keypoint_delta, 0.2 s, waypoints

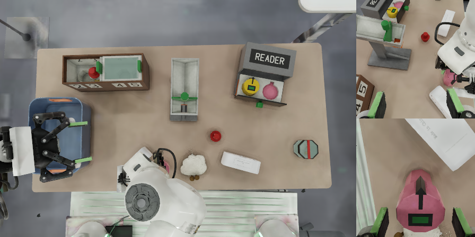R -72 744 -125, 0 100 0, -1 0 100, 75. L -222 491 -14, 76 64 13, 18 0 -98, 74. Camera 845, -1 100 8, 100 1 0

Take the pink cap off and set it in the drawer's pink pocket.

R500507500501499495500499504 L500500500501500495500500504
